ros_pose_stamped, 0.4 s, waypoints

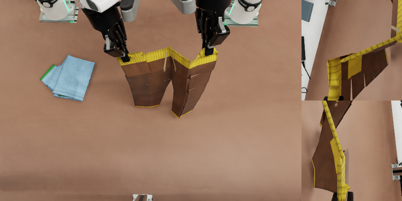R 557 -50 488, 32 31 -89, 95 -7 32, 12. L 570 167 554, 42 10 -90, -86 -26 -43, 12. Camera 873 28 1040, -32 -1 -95, -2 100 0
right_pose: {position: {x: 0.5572, y: -0.0500, z: 0.4881}, orientation: {x: 0.694, y: 0.682, z: 0.230, w: 0.003}}
right_gripper: {position: 0.0124}
left_pose: {position: {x: 0.5697, y: 0.1672, z: 0.5542}, orientation: {x: -0.781, y: 0.585, z: -0.141, w: 0.171}}
left_gripper: {position: 0.0118}

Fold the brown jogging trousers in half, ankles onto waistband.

right_pose: {position: {x: 0.6321, y: -0.0812, z: 0.5019}, orientation: {x: 0.695, y: 0.673, z: 0.226, w: 0.115}}
right_gripper: {position: 0.0003}
left_pose: {position: {x: 0.6361, y: 0.1453, z: 0.5478}, orientation: {x: -0.724, y: 0.621, z: -0.204, w: 0.220}}
left_gripper: {position: 0.0000}
